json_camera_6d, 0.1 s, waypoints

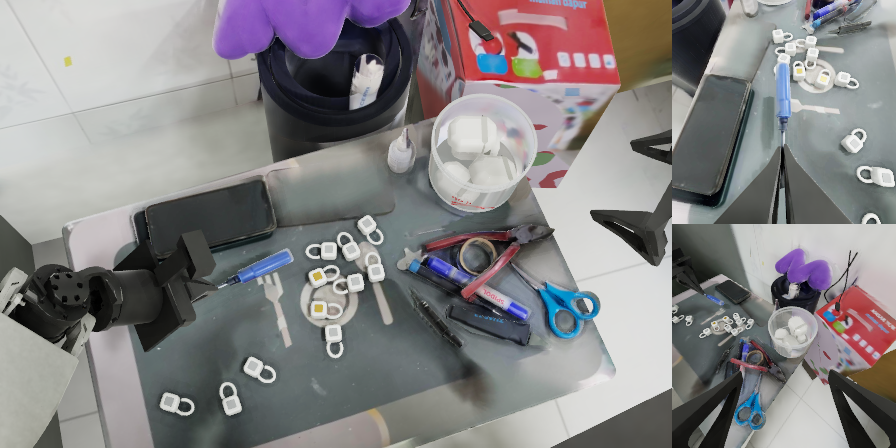R 294 -43 857, -70 -23 68, 55 -78 30, 89. L -150 76 965, 61 -1 80, 42 85 -31, 3. Camera 984, 0 -36 -93
{"right": {"position": [0.294, -0.043, 0.857], "rotation": [-0.461, -0.580, -0.671, 0.546, -0.782, 0.300], "gripper": 0.089}, "left": {"position": [-0.150, 0.076, 0.965], "rotation": [0.676, -0.521, -0.521, 0.418, 0.854, -0.311], "gripper": 0.003}}

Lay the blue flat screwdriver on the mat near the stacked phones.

{"right": {"position": [0.295, -0.045, 0.857], "rotation": [-0.468, -0.577, -0.669, 0.548, -0.784, 0.292], "gripper": 0.089}, "left": {"position": [-0.180, 0.093, 0.963], "rotation": [0.659, -0.553, -0.510, 0.462, 0.832, -0.307], "gripper": 0.000}}
